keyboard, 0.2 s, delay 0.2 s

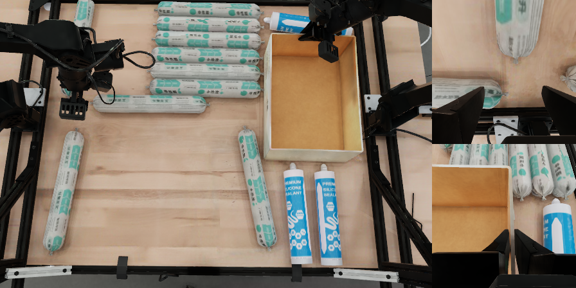R 225 813 494, -63 78 3, 4 -1 100, 3. L -332 846 351, -23 97 0, -2 -1 -100, 59. Camera 915, 1 97 25, 100 -1 0

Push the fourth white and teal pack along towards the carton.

R> x3 L> f12 x59
